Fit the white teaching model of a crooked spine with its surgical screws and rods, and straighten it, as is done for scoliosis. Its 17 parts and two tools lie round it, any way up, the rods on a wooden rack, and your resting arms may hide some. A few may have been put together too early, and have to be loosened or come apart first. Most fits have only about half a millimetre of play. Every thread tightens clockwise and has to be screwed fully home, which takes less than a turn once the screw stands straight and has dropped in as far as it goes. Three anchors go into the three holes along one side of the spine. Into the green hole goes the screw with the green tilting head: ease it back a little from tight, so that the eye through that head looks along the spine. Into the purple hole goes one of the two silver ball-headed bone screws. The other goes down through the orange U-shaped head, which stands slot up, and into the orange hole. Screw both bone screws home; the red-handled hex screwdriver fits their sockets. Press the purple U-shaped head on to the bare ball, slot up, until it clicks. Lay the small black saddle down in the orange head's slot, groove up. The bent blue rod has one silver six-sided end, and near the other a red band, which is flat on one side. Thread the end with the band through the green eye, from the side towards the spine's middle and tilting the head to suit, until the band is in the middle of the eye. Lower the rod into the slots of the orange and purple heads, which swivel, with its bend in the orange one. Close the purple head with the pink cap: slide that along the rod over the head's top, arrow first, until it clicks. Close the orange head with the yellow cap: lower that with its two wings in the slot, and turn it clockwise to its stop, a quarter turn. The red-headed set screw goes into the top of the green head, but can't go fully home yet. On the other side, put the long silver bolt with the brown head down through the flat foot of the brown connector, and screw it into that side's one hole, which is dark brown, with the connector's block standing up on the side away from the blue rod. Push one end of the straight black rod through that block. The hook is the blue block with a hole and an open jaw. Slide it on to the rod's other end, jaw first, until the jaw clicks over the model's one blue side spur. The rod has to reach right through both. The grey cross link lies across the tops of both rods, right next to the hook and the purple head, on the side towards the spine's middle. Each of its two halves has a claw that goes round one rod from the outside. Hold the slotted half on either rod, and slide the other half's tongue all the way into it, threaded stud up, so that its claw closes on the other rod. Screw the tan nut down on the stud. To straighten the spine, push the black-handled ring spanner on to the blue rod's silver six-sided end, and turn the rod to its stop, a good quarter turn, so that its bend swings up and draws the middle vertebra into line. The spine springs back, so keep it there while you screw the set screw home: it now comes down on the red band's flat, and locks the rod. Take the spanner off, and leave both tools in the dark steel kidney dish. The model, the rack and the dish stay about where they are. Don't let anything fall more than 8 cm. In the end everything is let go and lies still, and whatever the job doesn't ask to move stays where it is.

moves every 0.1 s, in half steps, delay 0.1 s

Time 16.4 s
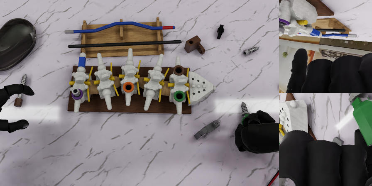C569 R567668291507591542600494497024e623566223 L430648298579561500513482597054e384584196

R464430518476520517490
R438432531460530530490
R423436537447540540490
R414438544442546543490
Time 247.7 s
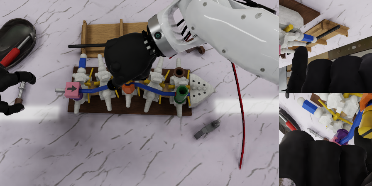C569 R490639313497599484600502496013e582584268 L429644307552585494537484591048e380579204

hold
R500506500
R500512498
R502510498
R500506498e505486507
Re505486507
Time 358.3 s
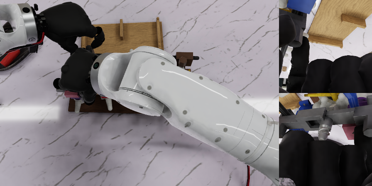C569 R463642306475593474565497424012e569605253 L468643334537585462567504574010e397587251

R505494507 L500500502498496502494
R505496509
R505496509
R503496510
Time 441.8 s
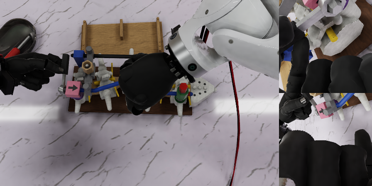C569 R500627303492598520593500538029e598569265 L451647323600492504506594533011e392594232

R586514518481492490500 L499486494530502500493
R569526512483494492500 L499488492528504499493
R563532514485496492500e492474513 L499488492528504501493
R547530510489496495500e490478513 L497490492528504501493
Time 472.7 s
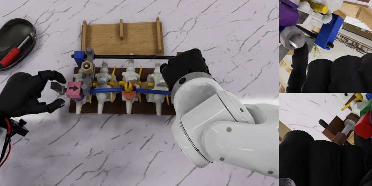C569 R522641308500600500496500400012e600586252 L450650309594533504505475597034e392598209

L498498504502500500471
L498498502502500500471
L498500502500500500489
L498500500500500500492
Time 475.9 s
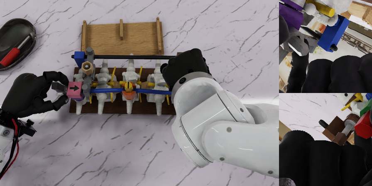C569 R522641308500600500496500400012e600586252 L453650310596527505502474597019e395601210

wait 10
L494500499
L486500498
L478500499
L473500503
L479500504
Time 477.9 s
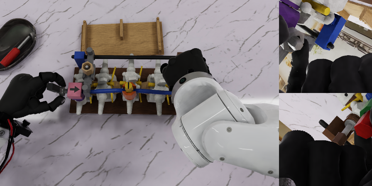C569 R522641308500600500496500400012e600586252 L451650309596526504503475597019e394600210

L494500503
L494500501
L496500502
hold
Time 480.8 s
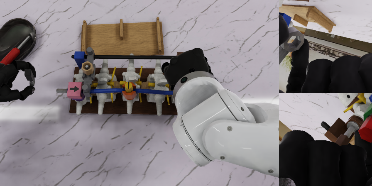C569 R523641309501600500495500400025e600586252 L427653320578562510498486599019e385589213

R497500496 L443498556482482566490
L443496560484484565490
L445496560484482565490
L445498560482480564490
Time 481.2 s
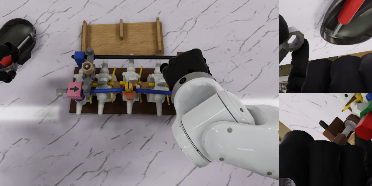C569 R522641308500600500495500400025e600588251 L415654330543590508490496599019e382584218

L450498565482482562490
Re495514489 L448500566482482562490
Re495514489 L446502566482480564490
L446504566482480564490
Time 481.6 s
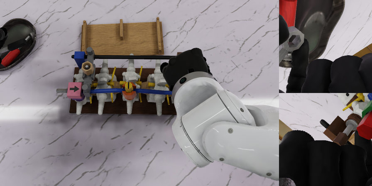C569 R522641308501600500496500400025e600589250 L401655341495600497476502597019e388588232

L454506561485482557490
L457508553486484551490
L467508536487488539490
L477506525491492527490
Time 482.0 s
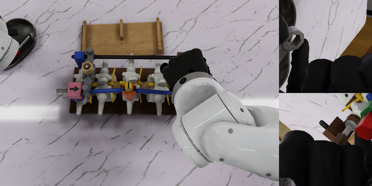C569 R522641308500600500496500400025e600589249 L391656352458589484464499593019e400592250

L486504512494496513490
L496502503
hold
hold
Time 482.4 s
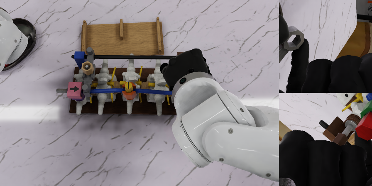C569 R522641308500600500496500400025e599590249 L389656355451585481462499592019e405592255

L500504498
L500504498
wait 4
R500478500 L502514500
R502456500 L504528500502500498490
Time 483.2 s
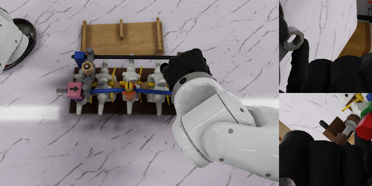C569 R522640308501600499496499400025e601588249 L389657355451585480462499592019e406592256

R528450503502500500532 L504536500
R558462503502498500532 L502536498
R588476502502498500516 L502534500500498498490
R603486500 L502534500
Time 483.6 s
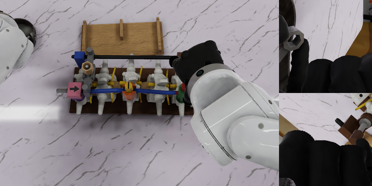C569 R530633308500600500497500400056e606583246 L390663355452585481462499592019e409594256

R611490499 L500520500
R609490497500498498500 L500506500
R611490499
R613490499
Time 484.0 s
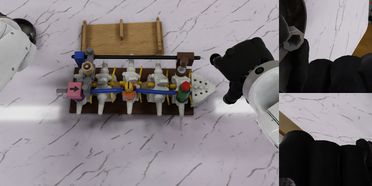C569 R553631307500600500499500400057e620567229 L390666355452586481461499592019e411595257

R605490498502500500500
R599492500
R575496499
R554498500
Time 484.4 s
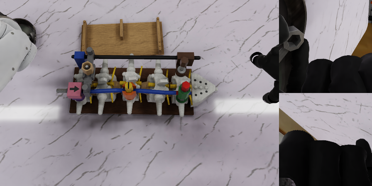C569 R570629307499600500500500400057e625555219 L390666355452586481461499592019e411595257

R526498499
R514500500
hold
hold
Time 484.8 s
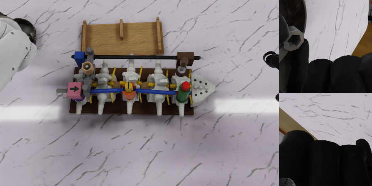C569 R575629307500600500499500400057e626551216 L390666355452586481461499592019e411595257

L500500500500500500516
L500500500500500500516
L500500500500500500511
hold
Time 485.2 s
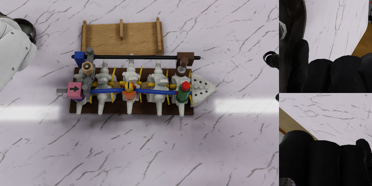C569 R575629307500600501499501400057e626551216 L390666355452586481461499592027e411595257

hold
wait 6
L500476500
L500450500
L499434490502502500531
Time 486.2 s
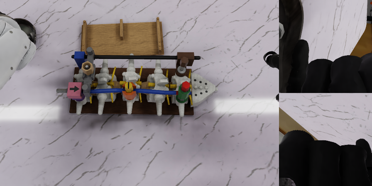C569 R575629307500600500499500400057e626551216 L390663355452586480461499592027e409594256

L499430478502502498531
L497434443500502498515
L495436421
L495442409
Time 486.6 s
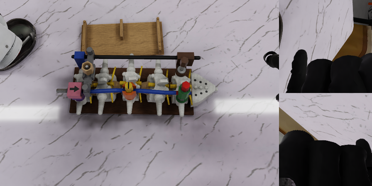C569 R575629307500600500499500400057e626551216 L389650347453586481461499592056e398590249

L497442409
L498446415
L497450421
L497464439
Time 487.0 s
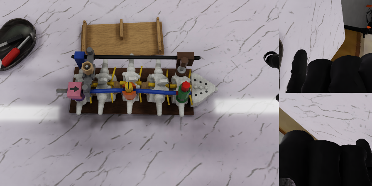C569 R575629307500600500499500400057e626551216 L387638330453586481461499592056e385583236

L499474456
L501488476
L501496492
hold
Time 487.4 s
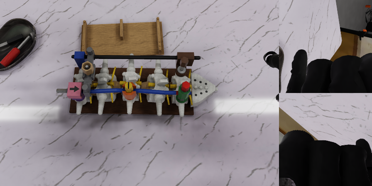C569 R575629307500600500499500400057e626551216 L387634323453586482461498592056e380577231

hold
hold
hold
hold
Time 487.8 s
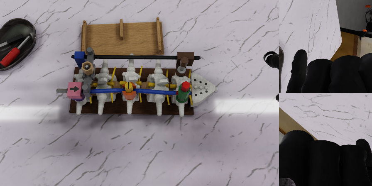C569 R575629307500600500499500400057e626551216 L387634323453586482461499592056e380577231

hold
hold
hold
hold
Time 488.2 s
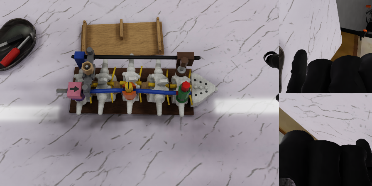C569 R575629307500600500499500400057e626551216 L387634323453586481462499592056e380577231

hold
hold
hold
hold
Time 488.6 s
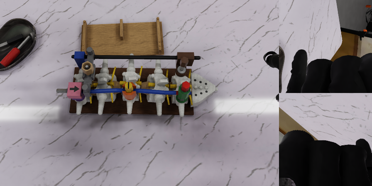C569 R575629307500600500499500400057e626551216 L387634323453586481462499592056e380577231

done
